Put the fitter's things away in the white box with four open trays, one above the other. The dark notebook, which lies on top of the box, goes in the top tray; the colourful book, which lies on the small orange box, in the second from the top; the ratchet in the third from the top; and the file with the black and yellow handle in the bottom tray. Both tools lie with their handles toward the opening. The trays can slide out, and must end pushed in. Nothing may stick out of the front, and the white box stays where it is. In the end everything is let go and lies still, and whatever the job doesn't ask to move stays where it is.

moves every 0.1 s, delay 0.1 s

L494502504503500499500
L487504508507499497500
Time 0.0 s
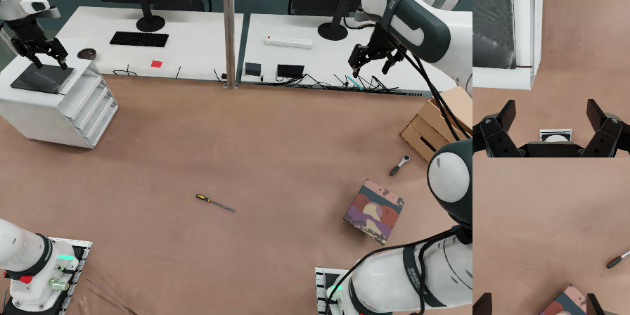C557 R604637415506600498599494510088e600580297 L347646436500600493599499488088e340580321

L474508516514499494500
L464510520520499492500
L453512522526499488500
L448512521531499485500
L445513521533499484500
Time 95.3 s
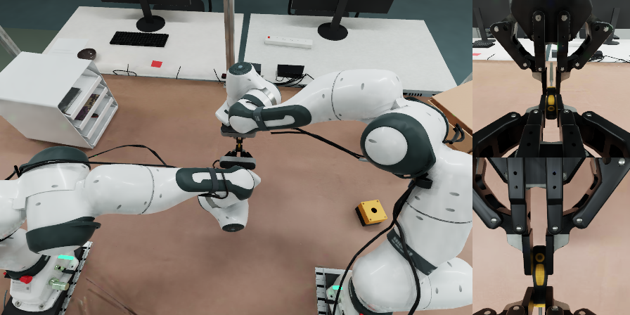C557 R506714411500600500400500507015e586603333 L505713403506521598600500494015e412624308

R499498499 L499505500
R498498499499500501535 L499504500
R498497499499499501535 L499504500
R498497499499499501535 L499504500
R498498499499499501525 L497500501
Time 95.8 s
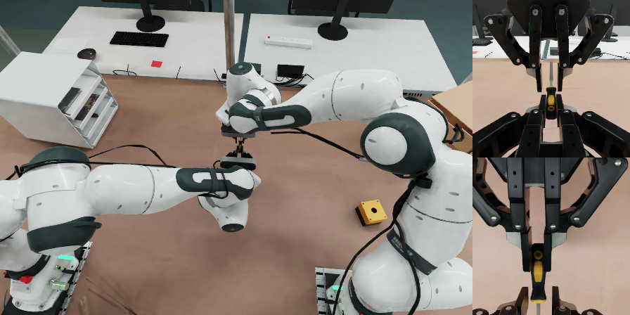C557 R506714411500600500400500507039e586603333 L505716402507523597600501492015e412624308

R500500499499499500511 L498494502
L499490501
R501501500 L500490500
L499492499
L497495498
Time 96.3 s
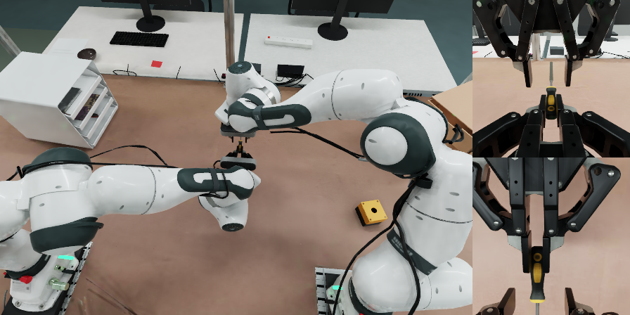C557 R505713410500600500400500506050e586603333 L506715403507522597600500493015e413625309

L496496498
L496497498
L496498498
R500492500 L497499498
R499483500 L497500498
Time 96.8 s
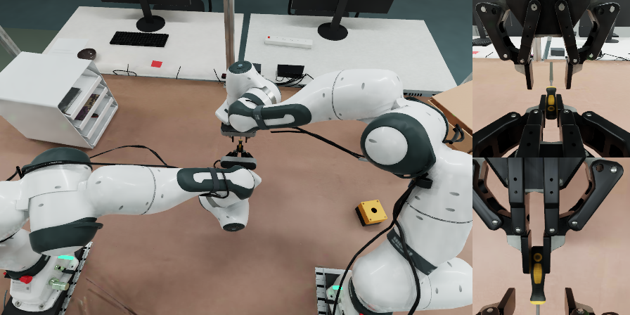C557 R506713410500600499400500506050e586602332 L506714403506521597600500494015e413625308

R503466500 L497500499
R507452501 L497500499
R531450502 L488502503500496501490
R553452503 L479504507500493501490
R572463504 L463508515500487501490
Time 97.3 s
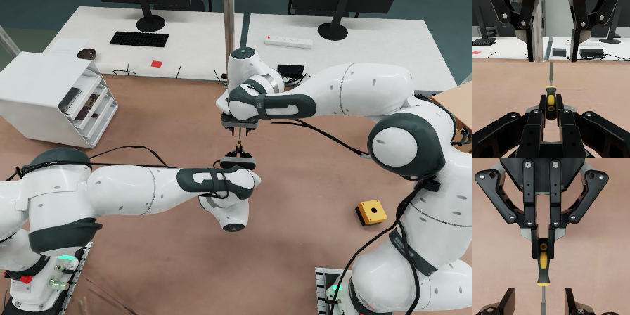C557 R509699412498600498400498506050e589598329 L503714403503521598600500497015e412625309

R583473502502501498500 L450512521500482501490
R580482498502501497500 L435516530500476500490
R573486496503501497500 L426520536499473500490
R558489495503501498500 L422523540499470500490
R548490495503501498500 L421525542500470500490
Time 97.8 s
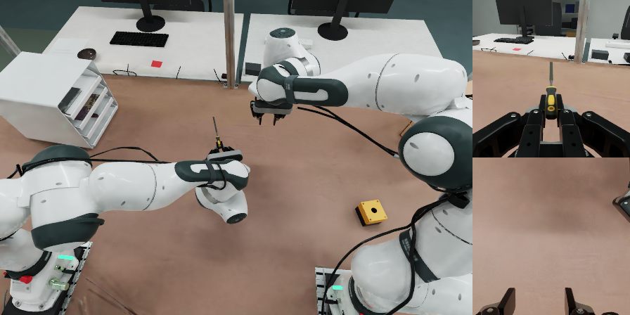C557 R536691415498600496400499506050e597590319 L477718412472521594596501528015e412626312

R535492496504501498500 L424525541500470500490
R527494497504500498500 L430525540501471499490
R517496498504500499500 L441523536501474499490
R510498498504501499500 L450521534502477499490
R507498499504501499500 L462519529502481499490
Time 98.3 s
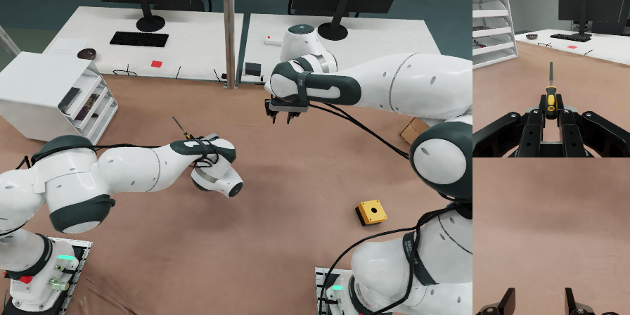C557 R545689414499600497400499505050e598587314 L446724424439522576578502562015e412630321

R505499499504501499500 L470517525502484499490
R505499499504501499500 L480515520502488500490
R505498500504501499500 L488513517501491500490
R505498499503501499500 L497510512501495500490
R505498499 L503508510
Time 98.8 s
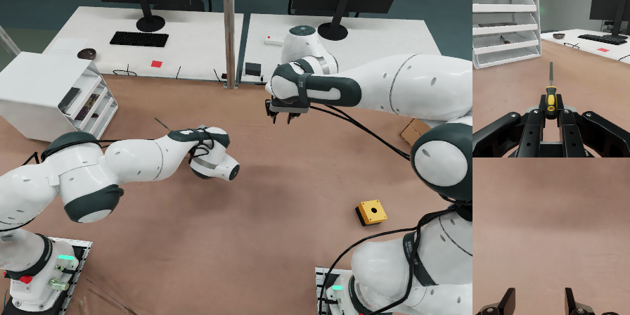C557 R545689414499600499400499506050e598586313 L434727430427522565566501575015e412635328

R504498499 L507507508
R502499500 L507506508
L507506508
R499501502 L507506508
R499502502 L506504507
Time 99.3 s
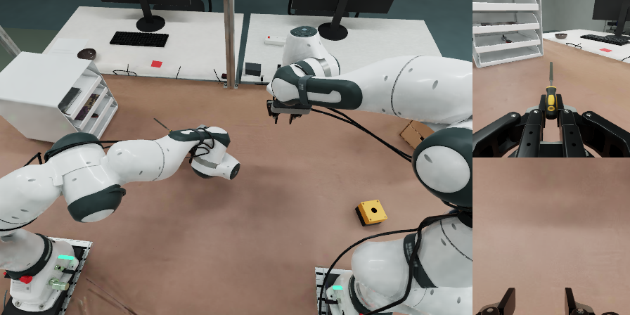C557 R546688414500600500400500506050e598585310 L435728430426521564566501575015e412638329

R498502502 L505501505
R498501501 L503499503
R497501501 L502497501
R497501501 L500497499
R497501501 L499498499
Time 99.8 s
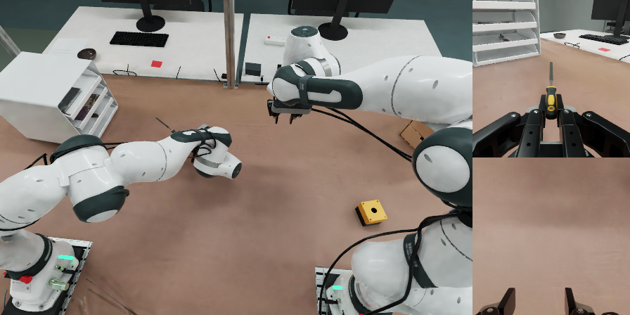C557 R547688414500600500400500507050e598585310 L436729432427521565566501575015e413641329

R497501501 L498499498
R497501501 L498499498
R497501501 L498499498
R497501501 L498499498
R498501502 L498499498
R499501502 L498499498
R499501502 L498499498
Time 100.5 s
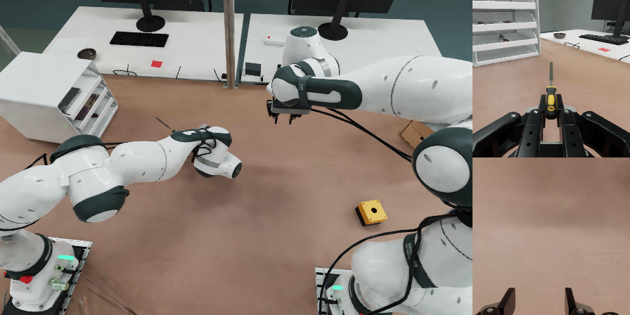C557 R546688413500600500400500506050e598585311 L436729432427521565566500575015e413641329

R500500502 L498499498
R500499502 L498499498
L499499499
hold
hold
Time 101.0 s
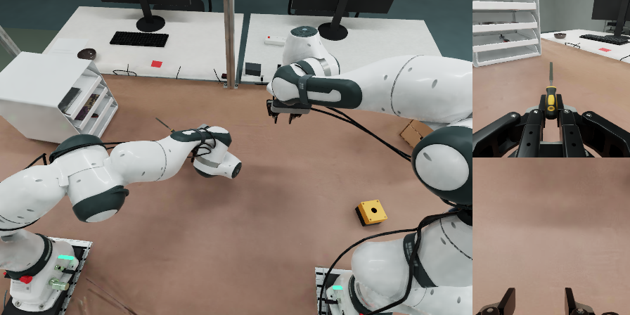C557 R546688414499600500400499506050e598585311 L436729432426521564566501575015e413640329

hold
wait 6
L492504504500497500490
L483506508500494500490
L465511515500487500490
L450516523501481500490
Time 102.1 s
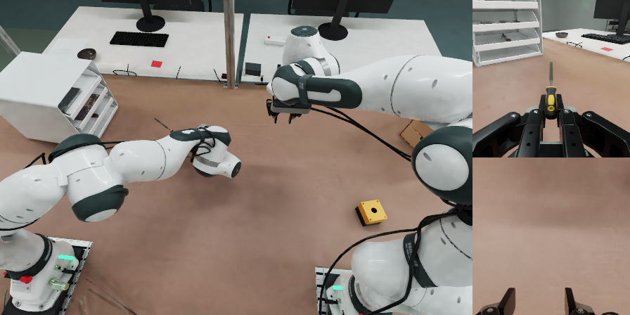C557 R546688414499600500400499506050e598585311 L432729432424522561563501578015e412641332

L437521531501476500490
L432525537502473501490
L436525536502475501490
L441524533501478501490
L448520528501483502490
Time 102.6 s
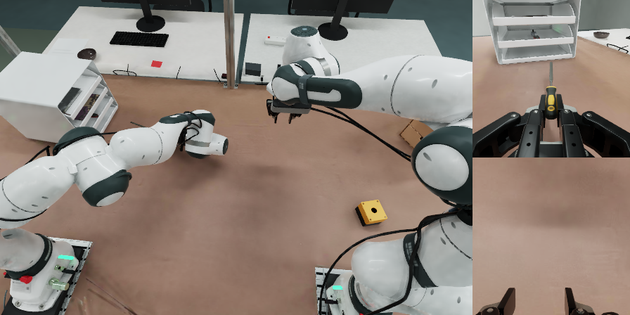C557 R546688414499600500400499506050e598585311 L405736442409523535536500593015e407648343

L452514523500485502490
L459509518500489502490
L464507516500491502490
L470504513500494501490
L474504511500496501490
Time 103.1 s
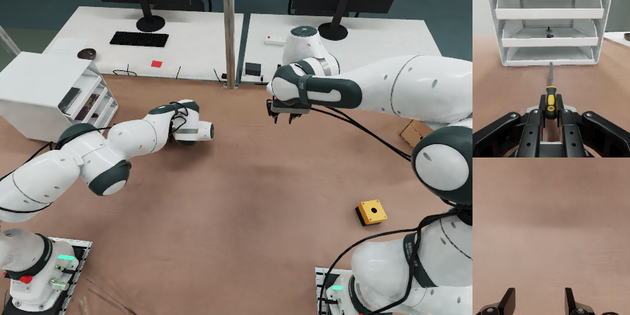C557 R546688414499600500400499506050e598585311 L387739449405522521521500598015e402654352

L475504509
L474504508
L472505508
L470503507
L464501508
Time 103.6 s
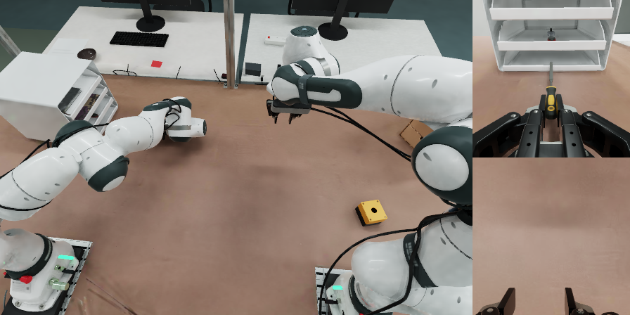C557 R546688414499600500400499506050e598585311 L378740451404521519519501598015e399653355

L459498509
L454497510
L451497511501501499490
L450497511
L450497512501502499490
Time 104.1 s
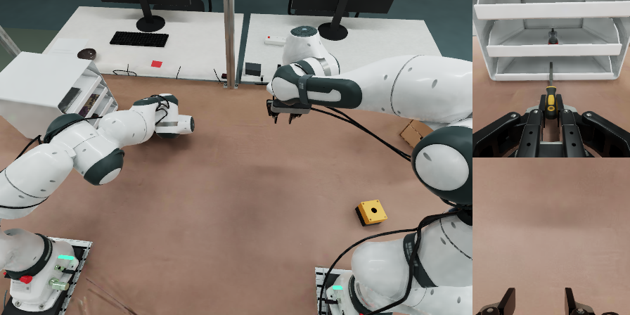C557 R546688414499600500400499506050e598585311 L363740454404523516517502598015e396648357

L453497512501503499490
L457498512501503499490
L464498510501503499490
L469499509502504499490
L474500510502504499490
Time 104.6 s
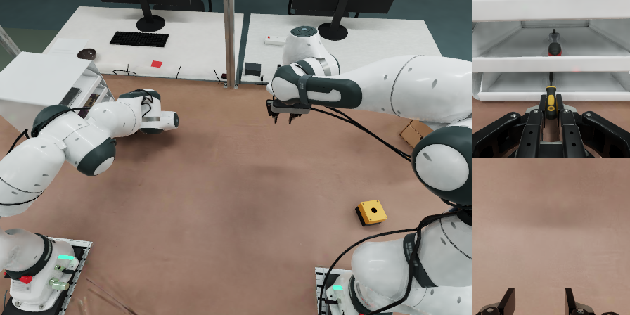C557 R546688414499600500400499506050e598585311 L347741457405526515516502599015e392642360

L475501510502504500490
L476501510501504500490
L475503511501503499490
L476504510501503499490
L478505510501503499490
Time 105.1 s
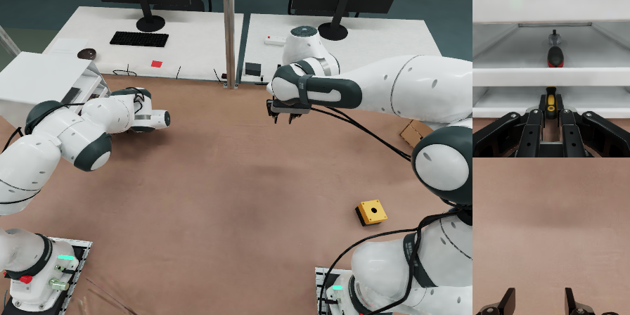C557 R546688414499600500400499506050e598585311 L338741458405528515517502599015e390640361

L484504509501504500490
L491504508501504500490
L496503507502504501490
L498502506502504501490
L498502506502504501490
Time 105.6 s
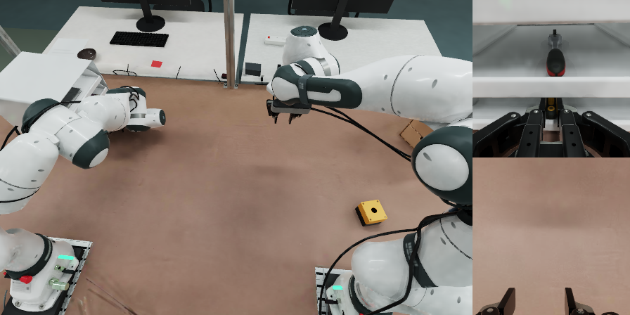C557 R546688414499600500400499506050e598585311 L335742459405529515516502599015e388639362

L498502506501504501490
L499502505501503500490
L499501504
L500499503
L500499502
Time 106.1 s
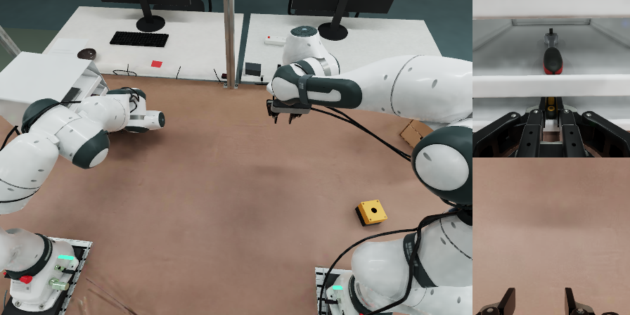C557 R546688414499600500400499506050e598585311 L334743460406528519520501598015e388639362

hold
hold
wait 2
L501499500500500500530
L501499500500500500530
L500498500500500501530
